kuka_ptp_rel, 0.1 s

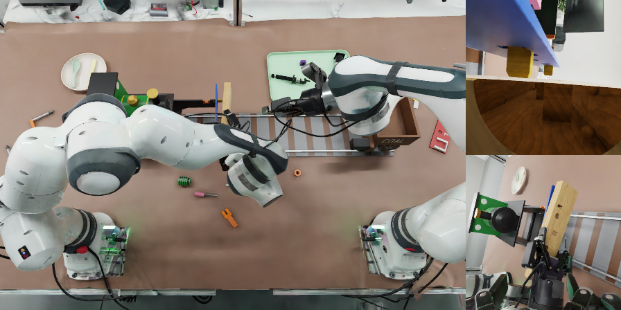R joints 37 -16 10 -148 93 151 -43, 326 -88 293, 10 79 -60, 27 -61 -75, 71. L joints -57 43 -24 -105 86 81 121, 382 46 161, 90 39 -20, 18 9 98, 66. Camera -92 21 1039, 35 1 -94, 0 -100 -1

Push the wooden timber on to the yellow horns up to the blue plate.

R: GRIP(70.3)
L: PTP_REL {A1 0.16, A2 -0.35, A3 0.01, A4 -0.65, A5 0.04, A6 0.17, A7 -0.25}
L: GRIP(26.3)
